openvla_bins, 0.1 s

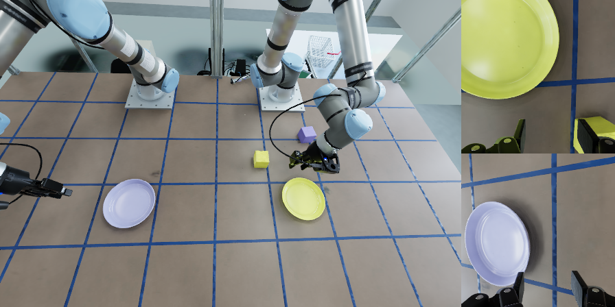R -578 141 670, 41 44 80, -91 22 34, 54. L 271 54 793, -31 47 82, -95 -15 -27, 54. Camera 815, 6 -50 -86

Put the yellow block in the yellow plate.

123 125 123 128 127 128 207 112 118 131 128 135 125 210
